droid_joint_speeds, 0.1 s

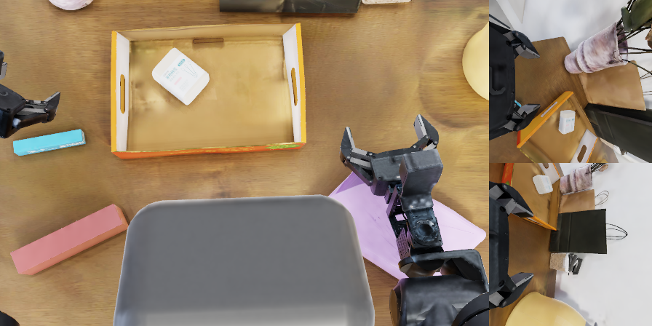R joints 40 -8 0 -118 -5 2 4, 357 -225 149, 95 14 -27, 15 -99 0, 107. L joints 12 24 10 -113 -7 46 -46, 436 331 130, 64 -34 -69, -51 -86 -5, 94. Camera 85 -6 1082, 21 -1 -98, -2 -100 0

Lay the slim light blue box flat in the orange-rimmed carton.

[0.00, 0.00, 0.00, 0.00, 0.00, 0.00, 0.00, 0.00, -0.03, 0.44, -0.26, 0.11, -0.05, -0.14, -0.36, 0.22]
